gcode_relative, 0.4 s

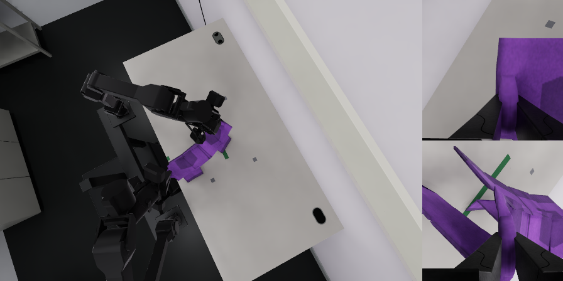R 156 -112 339, 58 32 -75, 49 60 63, 12. L 411 -19 328, 63 -31 -71, -75 -51 -43, 12. Camera 319 -130 879, 5 11 -99, 89 -46 0

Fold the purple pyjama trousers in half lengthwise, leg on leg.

T1 G91 G1 X2.7 Y44.4 Z-31.3 A5.0 B7.4 C-4.3 S0.0
T2 G91 G1 X6.2 Y37.6 Z-29.7 A6.1 B4.5 C-2.8 S0.0
